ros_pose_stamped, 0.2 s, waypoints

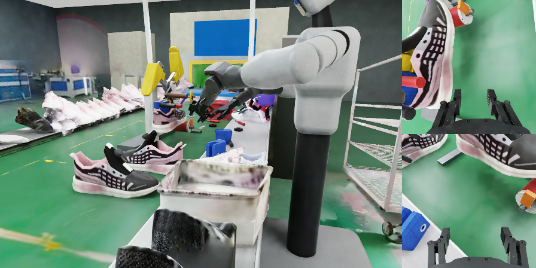R 427 -82 91, 61 62 -50, 68 -73 -7, 71. L 466 112 125, 50 -61 -61, -78 -1 -63, 37. Camera 146 1144 328, 27 -93 -25, -96 -28 1
right_pose: {position: {x: 0.4273, y: -0.0820, z: 0.0908}, orientation: {x: -0.811, y: -0.299, z: -0.456, w: 0.212}}
right_gripper: {position: 0.0708}
left_pose: {position: {x: 0.4661, y: 0.1121, z: 0.1251}, orientation: {x: -0.556, y: 0.704, z: -0.442, w: 0.008}}
left_gripper: {position: 0.0366}

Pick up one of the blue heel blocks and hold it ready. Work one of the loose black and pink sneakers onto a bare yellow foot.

right_pose: {position: {x: 0.4105, y: -0.0215, z: 0.1209}, orientation: {x: -0.820, y: -0.314, z: -0.416, w: 0.239}}
right_gripper: {position: 0.0665}
left_pose: {position: {x: 0.4712, y: 0.1540, z: 0.1329}, orientation: {x: -0.481, y: 0.779, z: -0.401, w: 0.033}}
left_gripper: {position: 0.0369}
